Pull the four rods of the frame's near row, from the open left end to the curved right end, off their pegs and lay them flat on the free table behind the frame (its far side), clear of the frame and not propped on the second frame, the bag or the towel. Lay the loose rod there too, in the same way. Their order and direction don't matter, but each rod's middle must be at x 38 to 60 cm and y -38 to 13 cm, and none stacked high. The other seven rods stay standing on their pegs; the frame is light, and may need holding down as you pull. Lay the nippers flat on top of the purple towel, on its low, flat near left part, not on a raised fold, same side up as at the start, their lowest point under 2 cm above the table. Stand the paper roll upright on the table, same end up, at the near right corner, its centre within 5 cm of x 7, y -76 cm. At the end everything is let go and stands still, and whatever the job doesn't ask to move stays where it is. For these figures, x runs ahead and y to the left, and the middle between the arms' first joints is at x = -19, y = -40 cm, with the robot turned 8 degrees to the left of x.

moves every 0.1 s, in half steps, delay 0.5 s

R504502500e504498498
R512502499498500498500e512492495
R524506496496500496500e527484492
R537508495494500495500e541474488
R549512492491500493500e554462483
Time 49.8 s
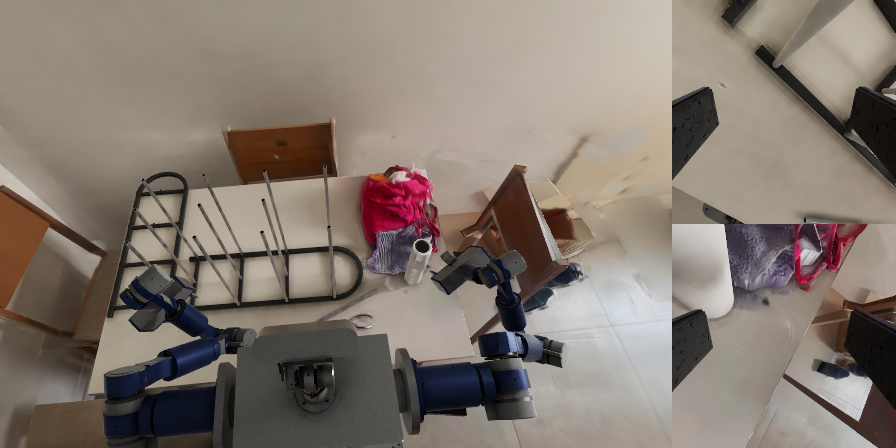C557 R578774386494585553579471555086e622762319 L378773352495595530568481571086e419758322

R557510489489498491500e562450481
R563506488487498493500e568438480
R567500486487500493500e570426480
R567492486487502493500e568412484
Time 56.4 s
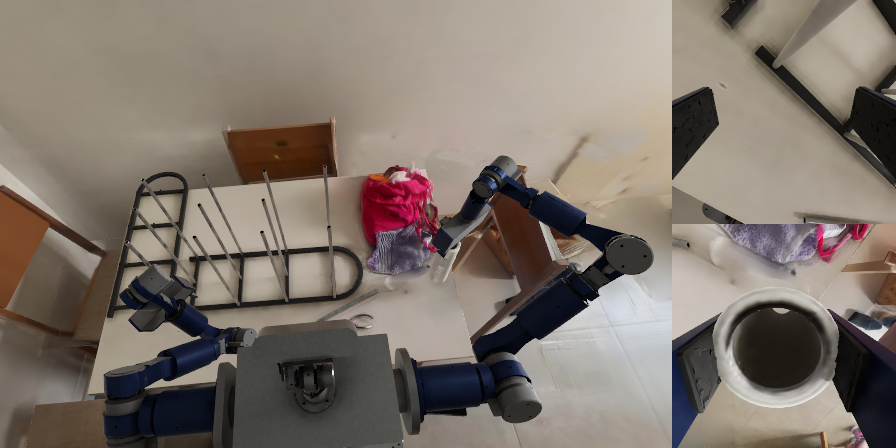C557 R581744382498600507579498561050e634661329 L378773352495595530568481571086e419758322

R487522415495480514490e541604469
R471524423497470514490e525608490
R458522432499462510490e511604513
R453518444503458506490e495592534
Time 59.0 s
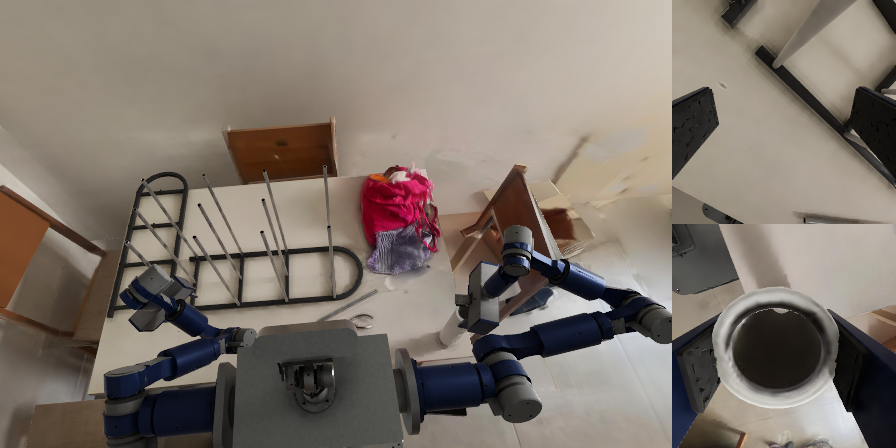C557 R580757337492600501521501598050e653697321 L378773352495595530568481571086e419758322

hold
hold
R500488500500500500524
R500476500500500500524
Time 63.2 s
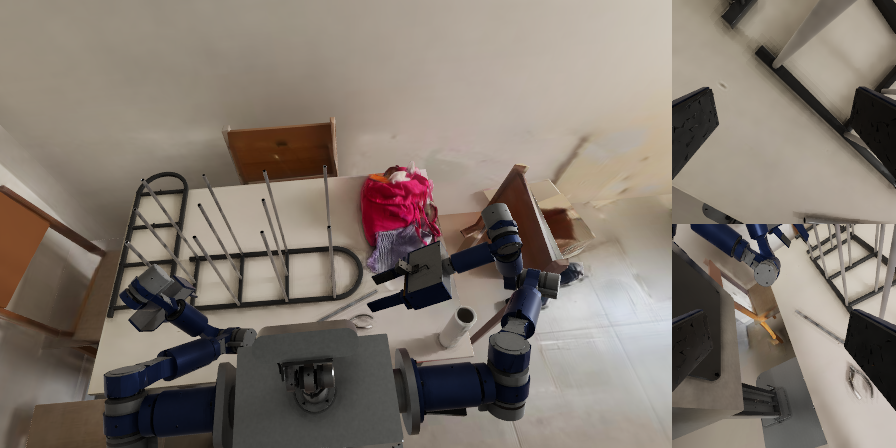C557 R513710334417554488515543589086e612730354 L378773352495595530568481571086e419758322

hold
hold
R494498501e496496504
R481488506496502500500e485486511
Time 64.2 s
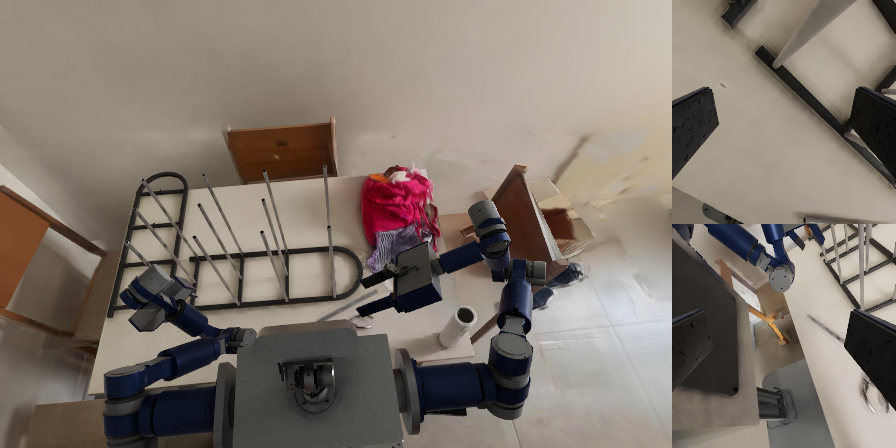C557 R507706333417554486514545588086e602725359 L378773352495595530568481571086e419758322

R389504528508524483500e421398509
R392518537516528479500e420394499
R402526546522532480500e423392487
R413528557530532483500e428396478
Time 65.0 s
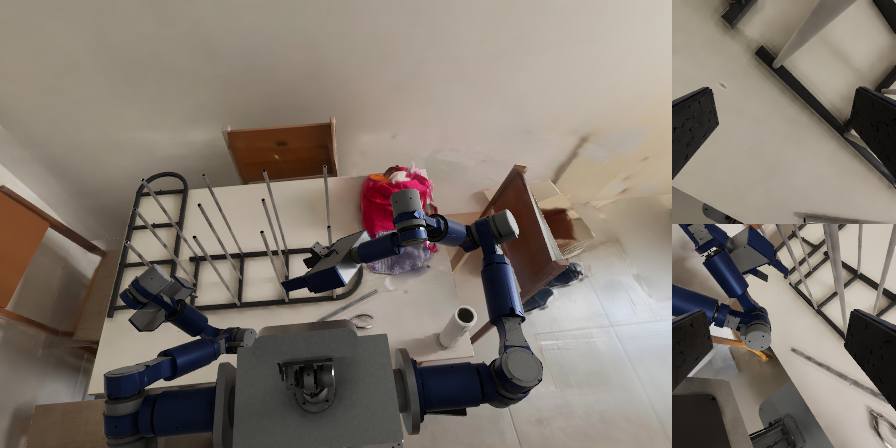C557 R466703347428567515550536579086e574691364 L378773352495595530568481571086e419758322

R482492547526514496500e472458473
R491492529516508497500e483476482
R495496510506502501500e495490493
hold
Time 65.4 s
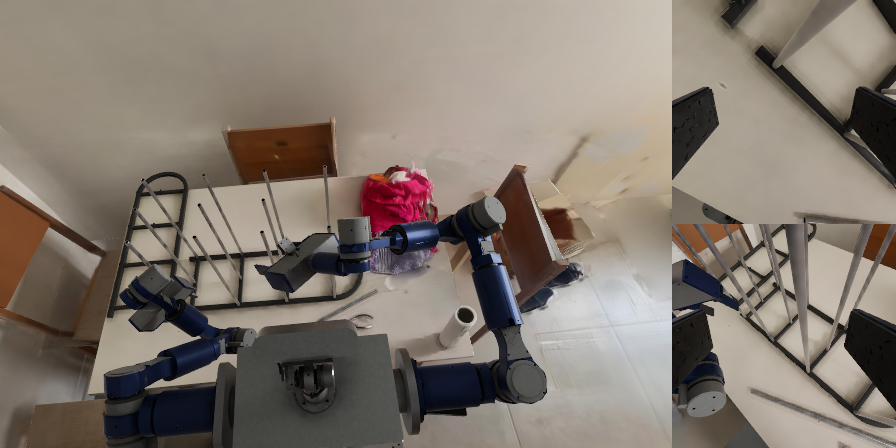C557 R454707362441565548570511571086e562673358 L378773352495595530568481571086e419758322

hold
hold
hold
R498500500500500500479
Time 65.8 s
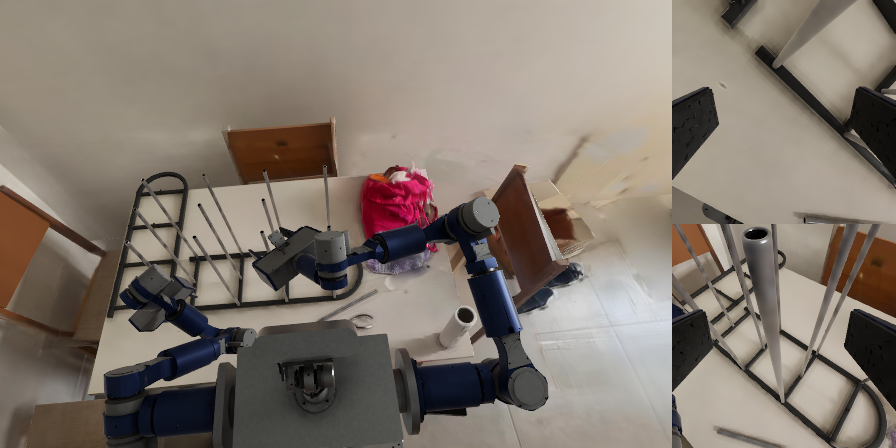C557 R451706369445558560574501567086e557666354 L378773352495595530568481571086e419758322

R496500500500500500479
R496500500502500500491
R496500500
R496500500
R498500498500500500460
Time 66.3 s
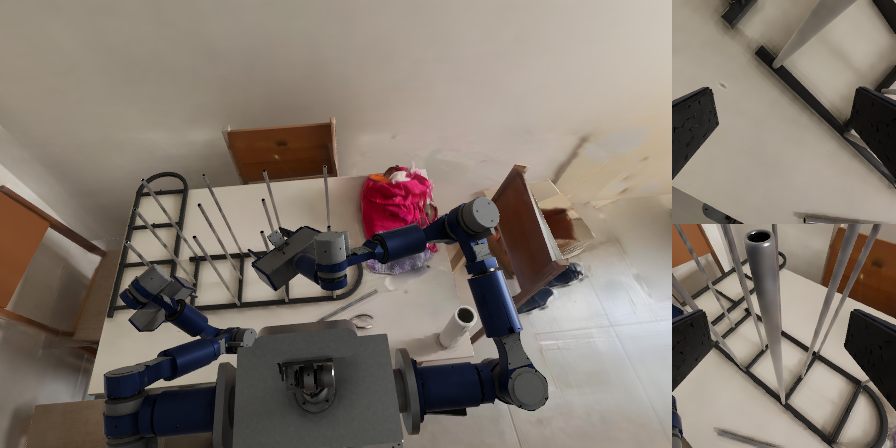C557 R451706369445558560574501567074e557666354 L378773352495595530568481571086e419758322

R498500498500500500460
R498500500500500500460
R500500500500500500470
R500500500500500500490
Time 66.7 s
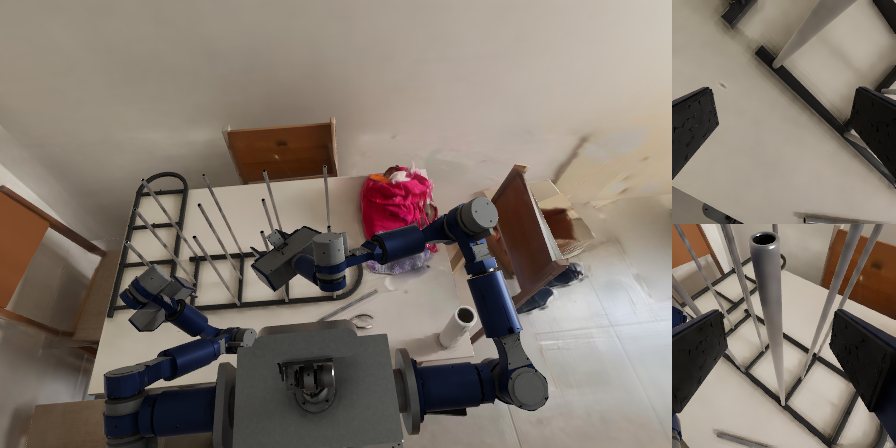C557 R450706369445558560574501567066e557666354 L378773352495595530568481571086e419758322

R500500500498500500493
R500500500498500500493
R500500500500500500493
hold
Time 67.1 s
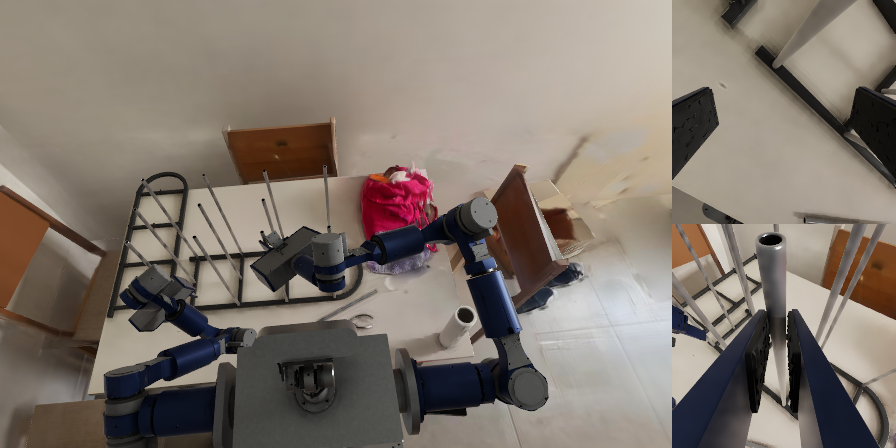C557 R450706368445558560574500567009e556666354 L378773352495595530568481571086e419758322

hold
hold
hold
L500498500e502498500
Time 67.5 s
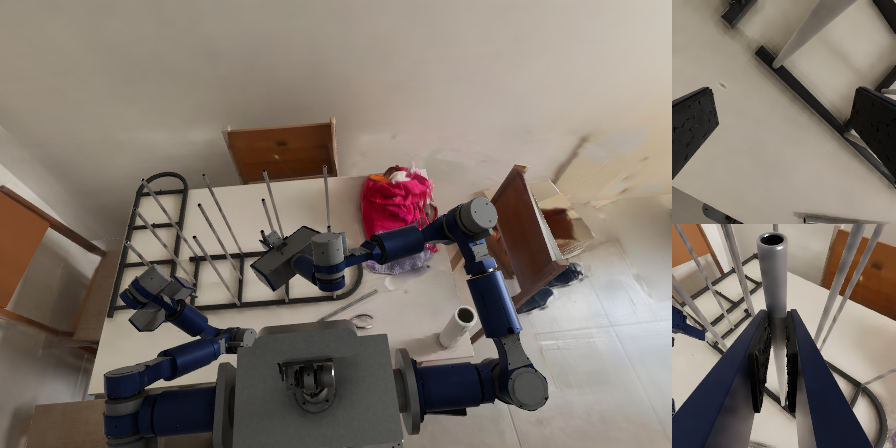C557 R450706369445558560574500567009e556666354 L378773352495595530568481571086e419758322

L498492498498496504500e508494505
L496484496497492508500e513488507
L497478492495490510500e519482510
L497470488495488512500e525476514
L497462484495484514500e529472515
L498458480493482513500e529470515
L500454478493484515500e529468515
L500454476495484516500e529470511
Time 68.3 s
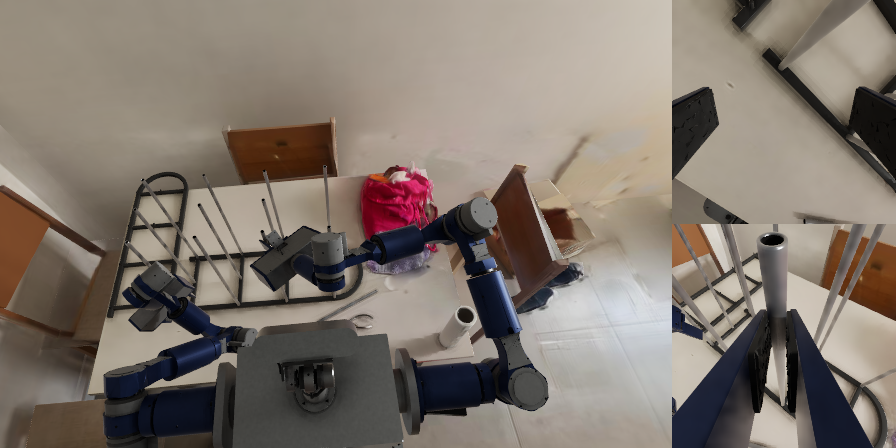C557 R450706369445558560574500567009e556666354 L377770351489596527564486575086e422756324

L502456474497484512500e527472508
L504460474497486510500e521474508
L506470480497490508500e516482505
L503482488498494504500e510490503
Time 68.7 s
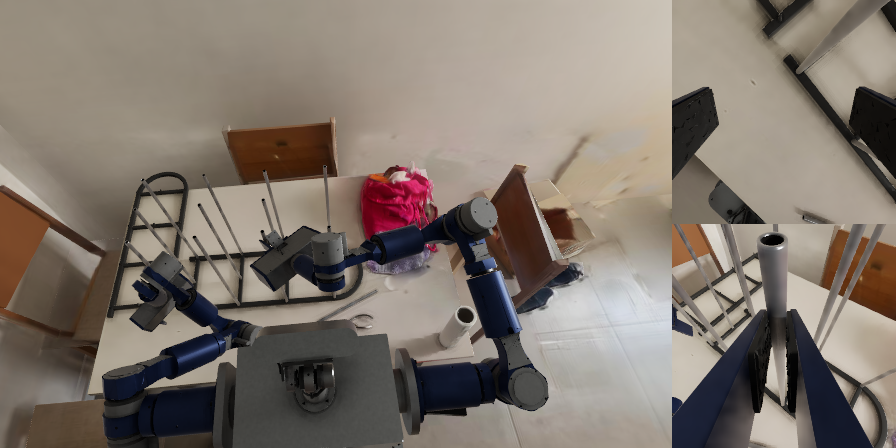C557 R450706369445558560574500567009e556666354 L377761346476595520556497583086e427750326

L500492496e504496500
hold
hold
hold
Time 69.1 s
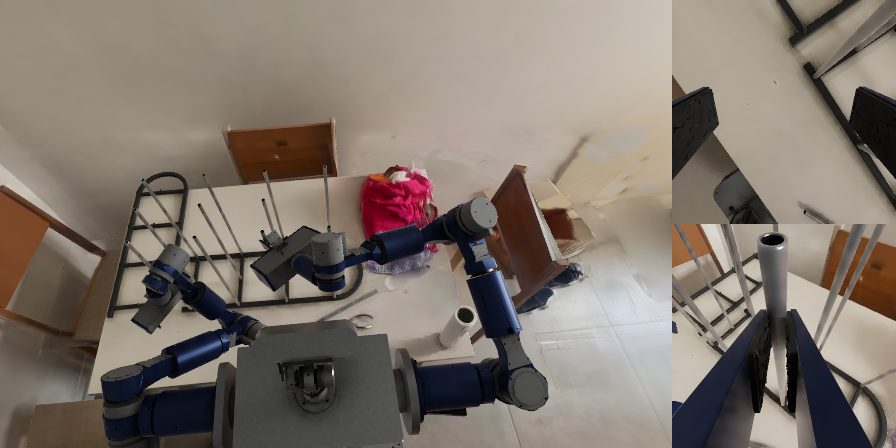C557 R450706369445558560574500567009e556666354 L377754342468593515548502588086e431745328

hold
L494476518507508507500e499492508
L478414562524522524500e493464530
L467338600542534544500e485432551
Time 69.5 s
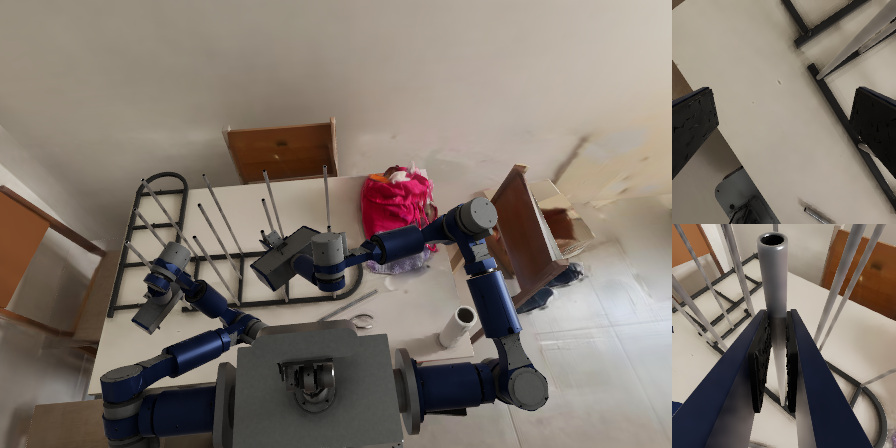C557 R450706369445558560574500567009e556666354 L378752341466593514546503588086e432742330

L469288600549538555500e481412559
L480288570545530554500e481410551
L491350535531518537500e489436531
L497438510513506515500e497472512
L498488502
hold
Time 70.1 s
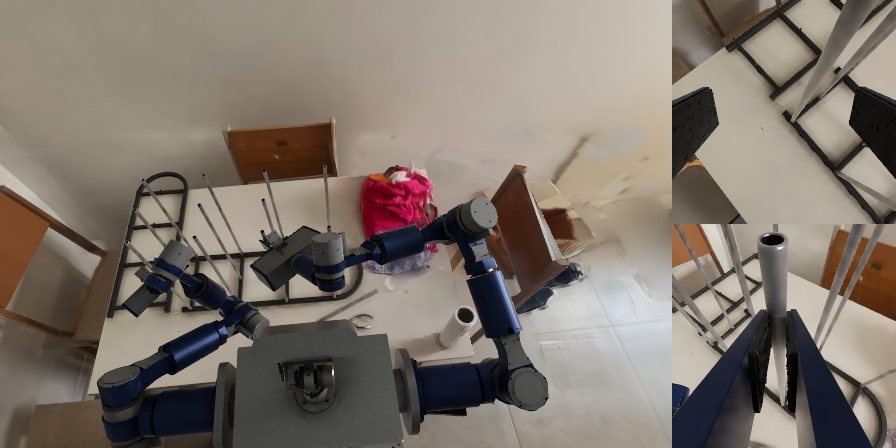C557 R450706369445558560574500567009e556666354 L372723358449573545565498576086e430733336

hold
hold
L502500502500500500478
L504500504500500500478
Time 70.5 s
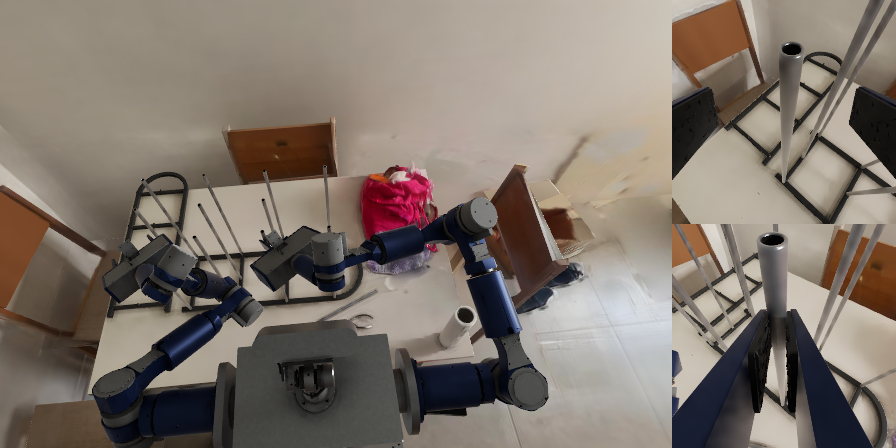C557 R450706369445558560574500567009e556666354 L371704362442557558571499570086e429724341

L502500502500500500460
L502500500500500500460e517498493
L502500500500500500460e517498493
L500502500500502500466
L500500500500500500485
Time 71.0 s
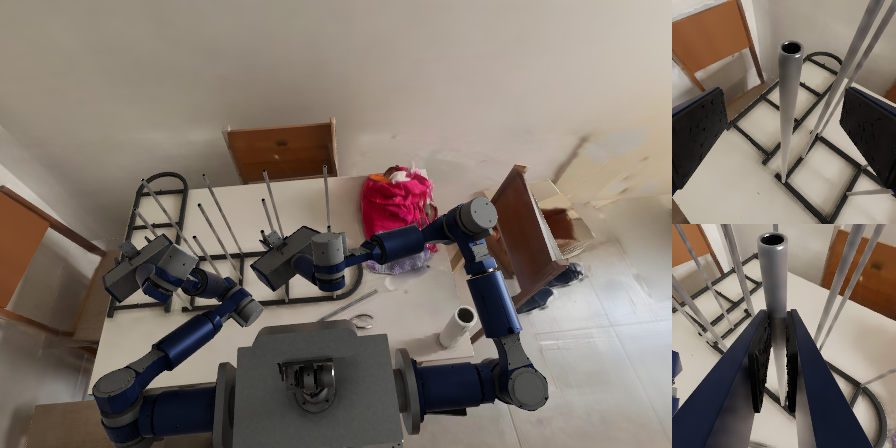C557 R450706369445558560574500567009e556666354 L371704362442557558571499571068e429724341

L500500500500500500492
L500500500500500498493
L500500500500500500493
L500488500
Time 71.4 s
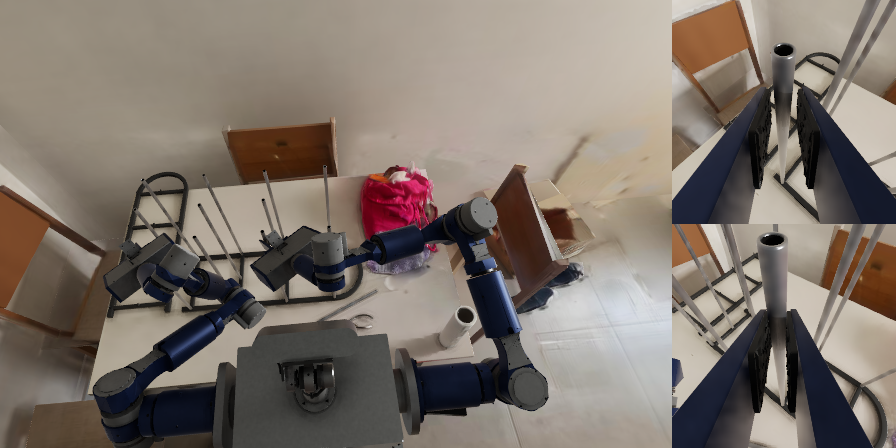C557 R450706369445558560574500567009e556666354 L372704363442557559571500570012e431724340

L500476500
L500482500
L500482502e523478494
L500476500e527470492
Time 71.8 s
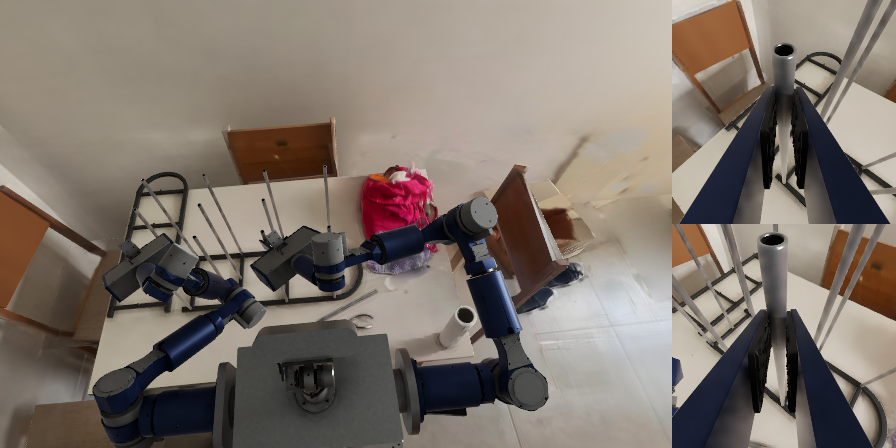C557 R450706369445558560574500567009e556666354 L371704363442557558571500570008e431724340

L502470500
L500482500
L500494500
hold
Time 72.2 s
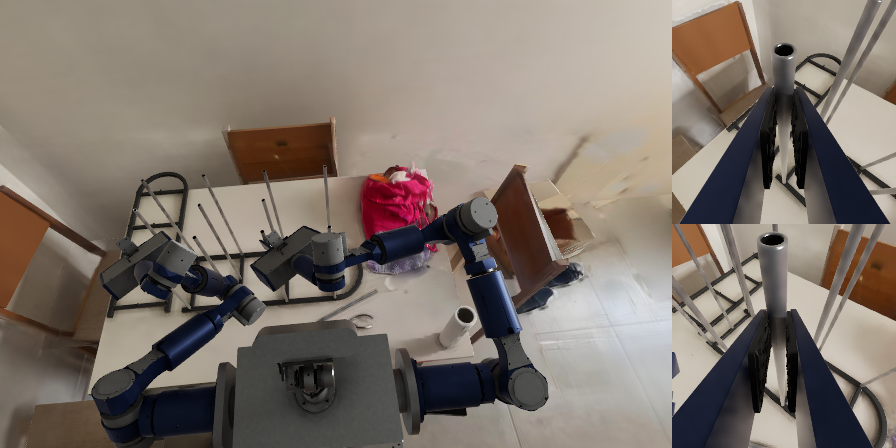C557 R450706369445558560574500567009e556666354 L371700362442557558571500571008e431720341

hold
hold
hold
hold
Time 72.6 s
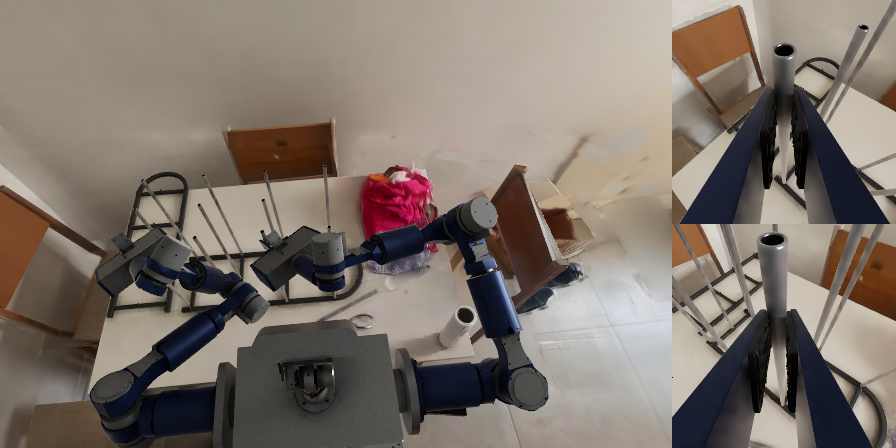C557 R450706369445558560574500567009e556666354 L371696362442557558570499571008e434716340

L493500505e498502502
L476498520506496501493e490508503
L456492538512492499493e482520504
L439492555518492500493e473526506
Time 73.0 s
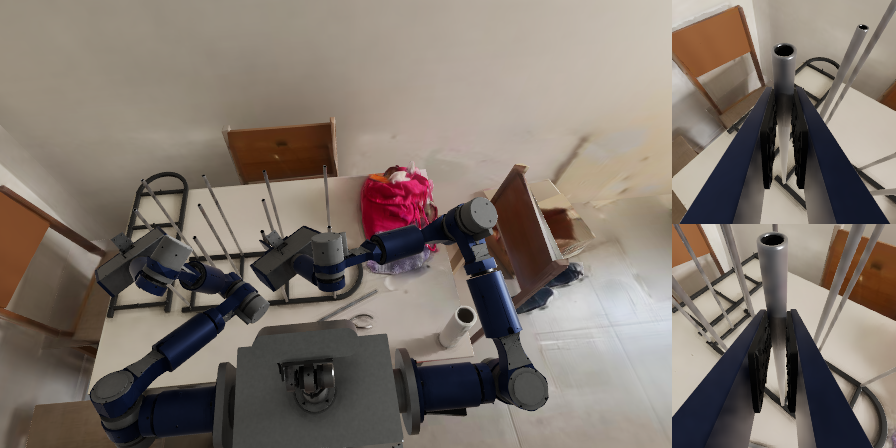C557 R450706369445558560574500567009e556666354 L371696362442557558571499571008e434716340

L428492568524490498493e467534505
L425494576529490494493e464540503
L423496578533492491493e462540503
L425498576537494489493e460542500
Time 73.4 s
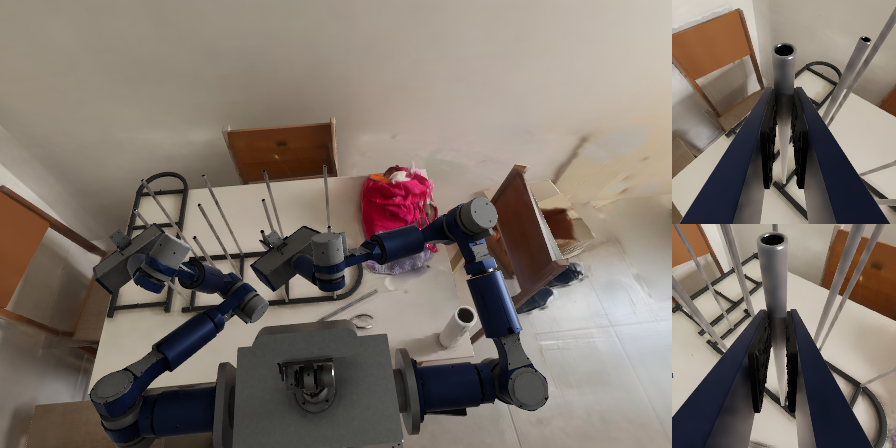C557 R450706369445558560574500567009e556666354 L367696367441555559569496572008e432718341

L430500570539494487493e462542497
L439502557535494485493e466536495
L450500544531496485493e470528497
L461498531525498488493e476520496
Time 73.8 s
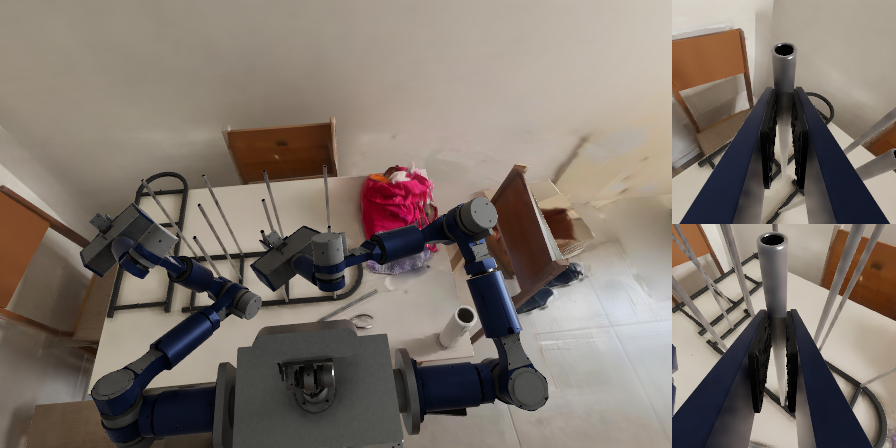C557 R450706369445558560574500567009e556666354 L351694382438543566563477574008e425725342

L477500516515500493493e486512497
L492500505506500497493e496506500
hold
hold
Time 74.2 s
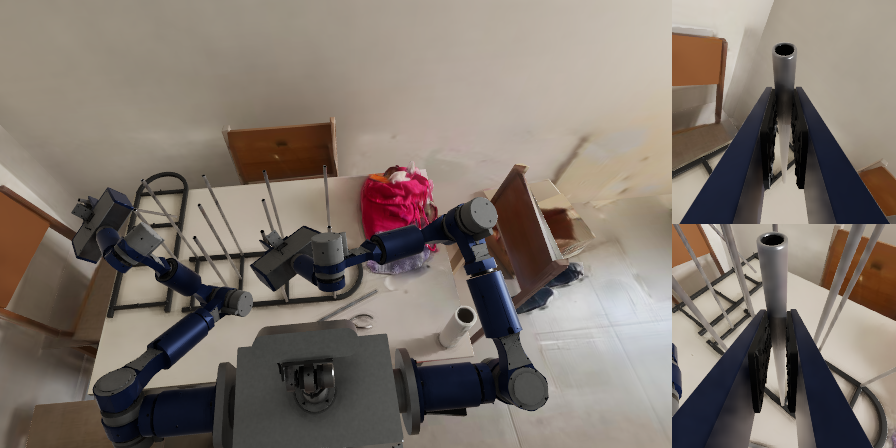C557 R450706369445558560574500567009e556666354 L338693395439531573556451567008e418732341

hold
hold
L499500506e496502500
L500502522500504500493e486504503
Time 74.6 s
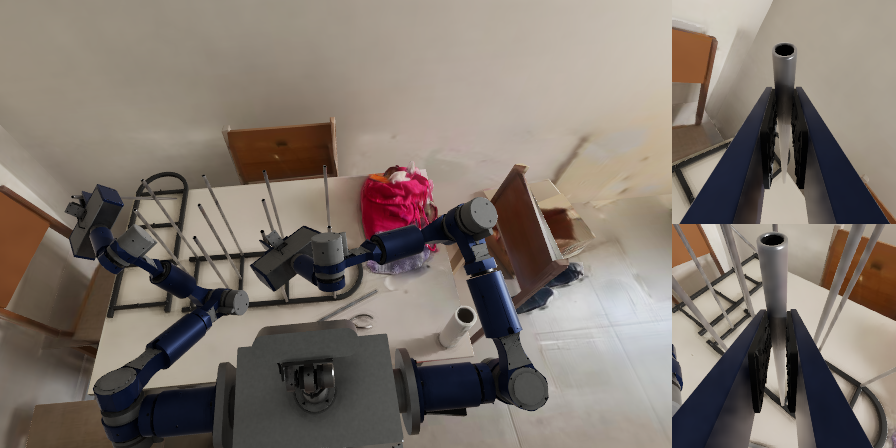C557 R450706369445558560574500567009e556666354 L335693397440528575554445563008e416734341

L502508540498508500493e474504504
L501514556494512497493e461506507
L500524568493516493493e447504507
L497536574493516489493e439506507
L495550576491516485493e434508502
L492562574488518481493e428504502
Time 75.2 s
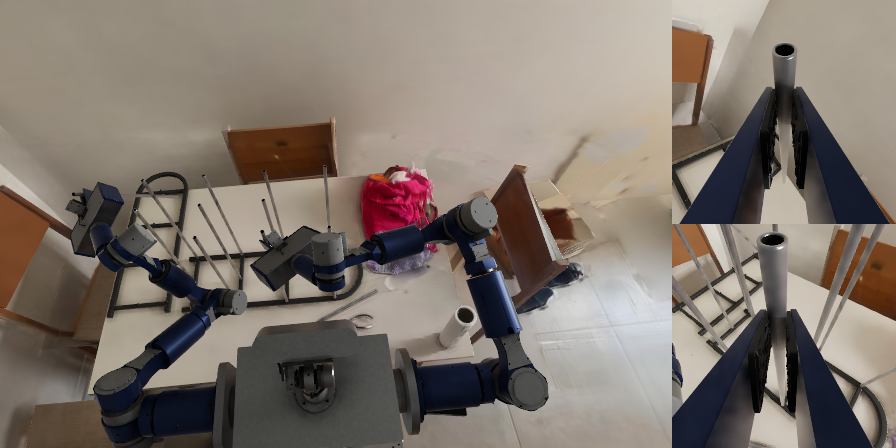C557 R450706369445558560574500567009e556666354 L335694402443528577556445562008e412735341

L486574565486516477493e424500499
L481580553487514471493e422500495
L478584540487512467493e422498491
L478578526487508467493e427496490
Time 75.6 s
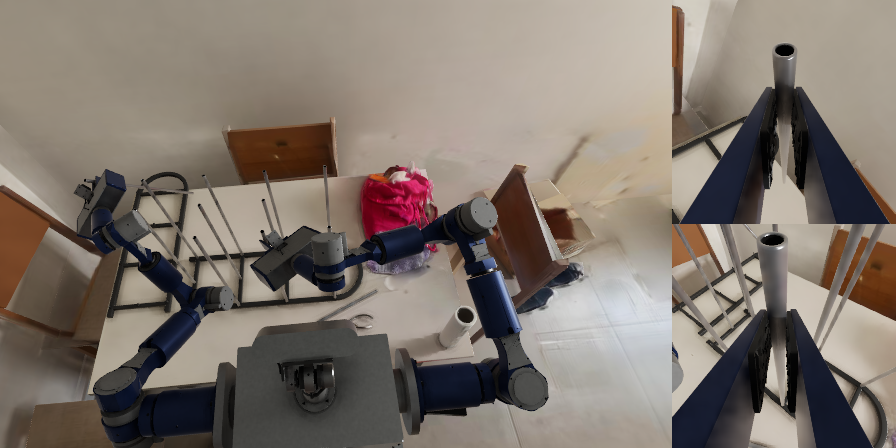C557 R450706369445558560574500567009e556666354 L335701418455537581559444558008e400736342

L478572516489506465493e431494488
L477564506491504465493e437492486
L480552500491502469493e445492487
L484538497492500473493e455492488
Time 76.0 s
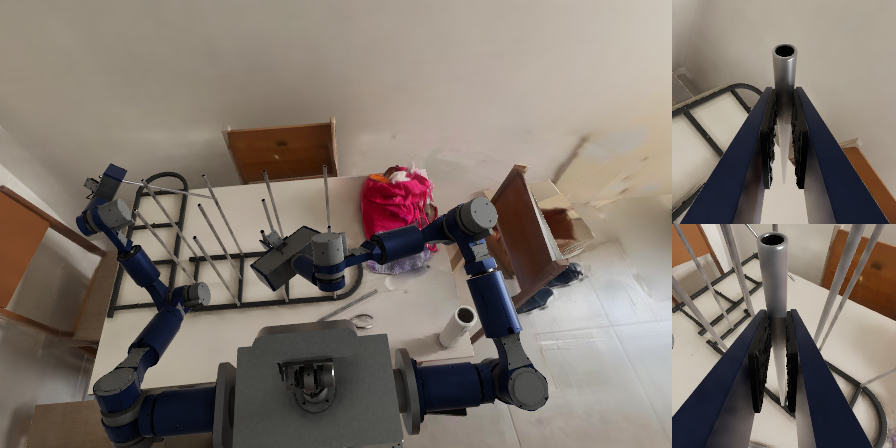C557 R450706369445558560574500567009e556666354 L333716429471551581554439557008e387736342

L488526495496500480493e469494489
L492514495497500488493e482498494
L496506498e494500497
hold
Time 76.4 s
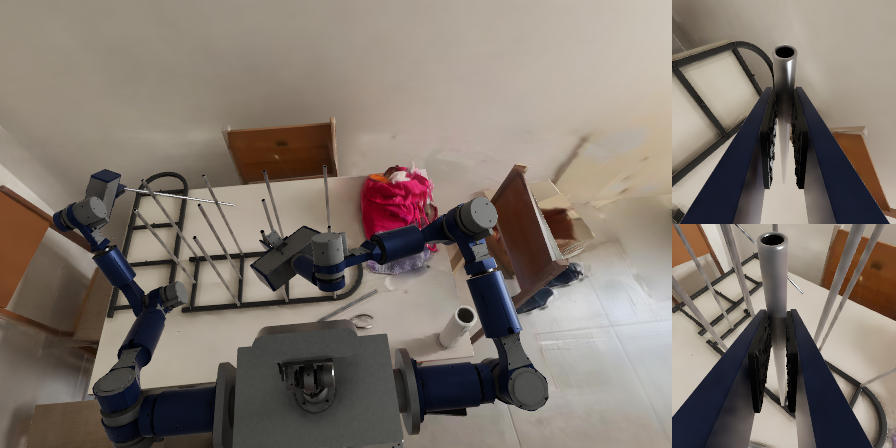C557 R450706369445558560574500567009e556666354 L328732432491563577538431561008e372735339

hold
hold
hold
L508504505e502502500
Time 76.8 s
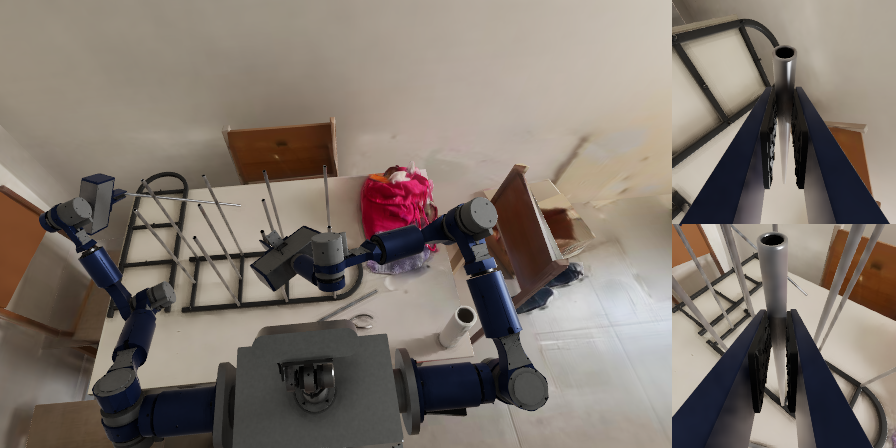C557 R450706369445558560574500567009e556666354 L326736432497565576531429563008e367734338

L526518518498508496493e498500500
L549538532493516491493e492496499
L571558540489522487493e490492499
L585574540488524481493e488492499
L596588532484522475493e486492499
L599600521481520470493e486490499
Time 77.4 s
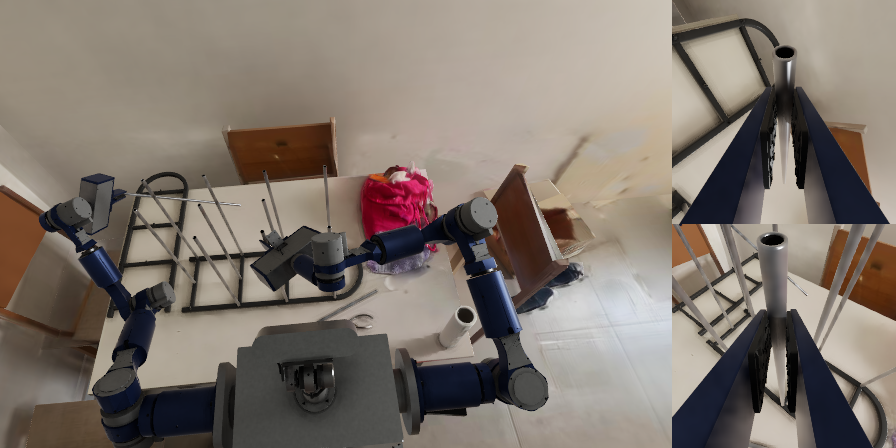C557 R450706369445558560574500567009e556666354 L328738433500566575531428562008e366733337

L594608508479516468493e484488499
L583608495477508466493e484490499
L568606482475500466493e486490499
L550602474475494468493e486490499
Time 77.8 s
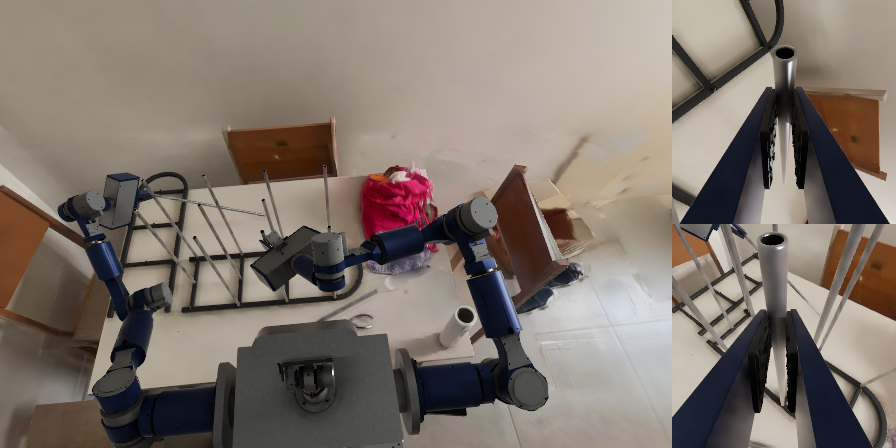C557 R450706369445558560574500567009e556666354 L347754442522571567532430564008e364732337

L533592471477490470493e486488499
L519576470478486474493e488490499
L506562472482486480493e490496497
L500546480487488487493e494498497
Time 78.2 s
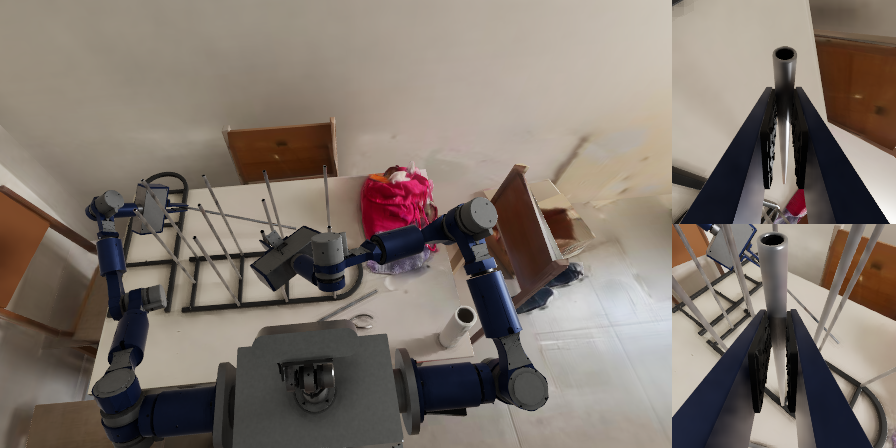C557 R450706369445558560574500567009e556666354 L363774442543573553522434572008e361730337

L497524490493492493493e498508496
L498508496e500512496
Le502512496
Le502514496
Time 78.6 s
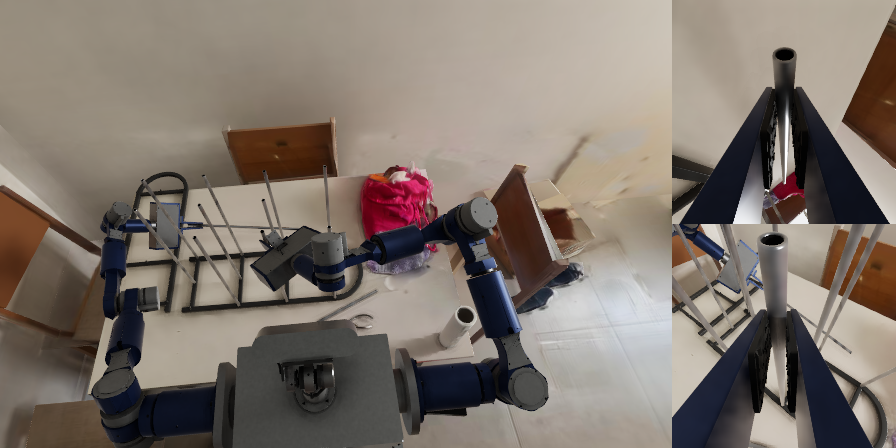C557 R450706369445558560574500567009e556666354 L370793435554571545504445583008e359727337

Le504516496
Le504516496
L500504500
L500510500
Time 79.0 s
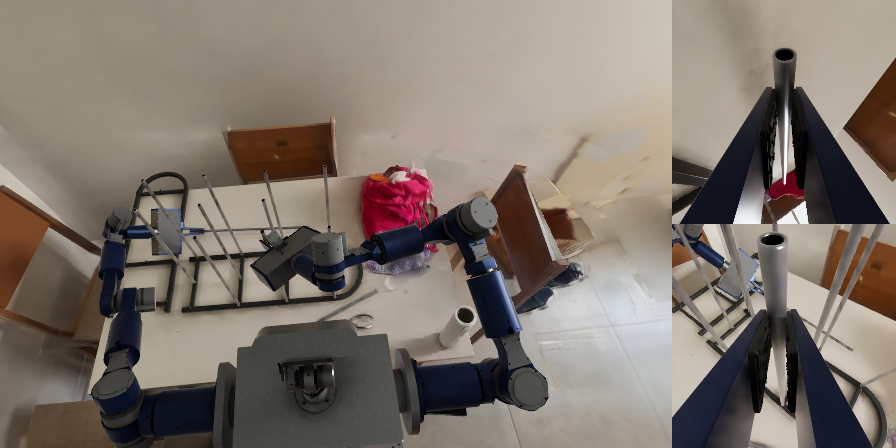C557 R450706369445558560574500567009e556666354 L370798433555571544497449586008e358725337

L500512502e502500502
L500510502
L500510500
L500512500
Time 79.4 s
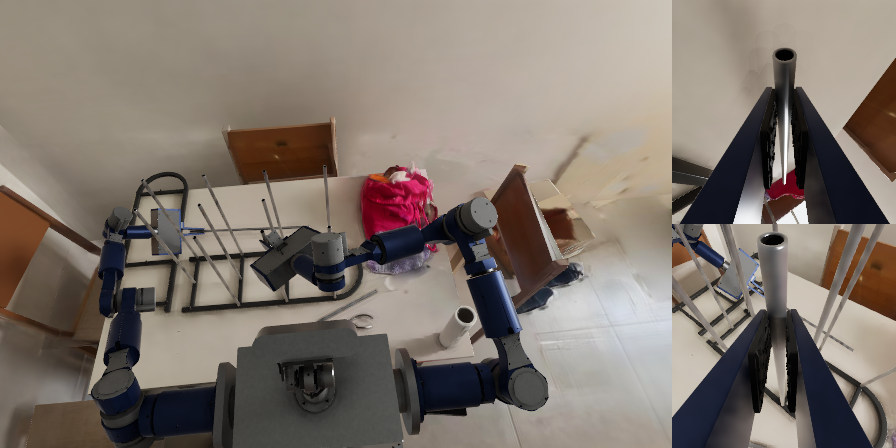C557 R450706369445558560574500567009e556666354 L369798433555571544497449586008e357725338

L500508502500500498514
L500502502500500498513
L500500500498502500506
hold
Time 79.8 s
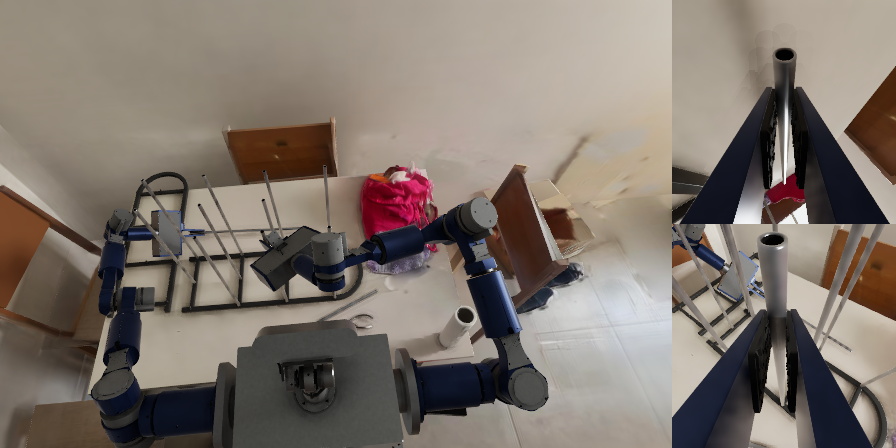C557 R450706369445558560574500567009e556666354 L369800433555571544497449586008e358724338

hold
hold
L500488502500502498520
L500478502500502498520
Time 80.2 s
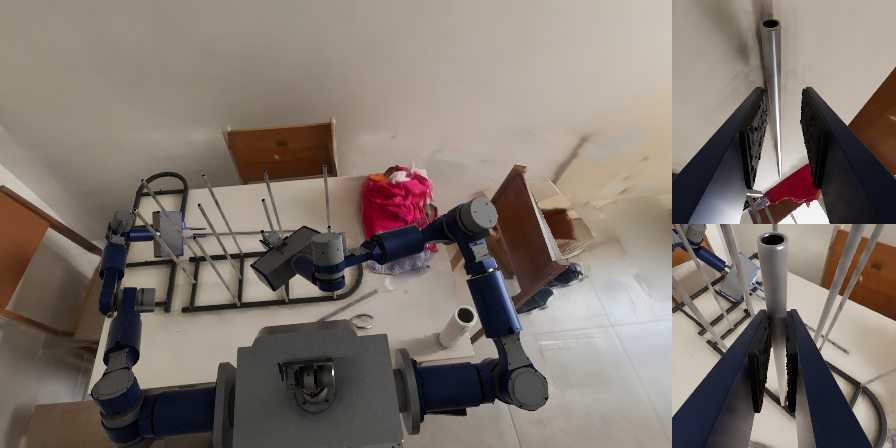C557 R450706369445558560574500567009e556666354 L370801433555571545497448586021e358724338

L500478502500500500507
L500476500498500500520
L500472498500500500519e479548468
L500476500502500502506e477556466
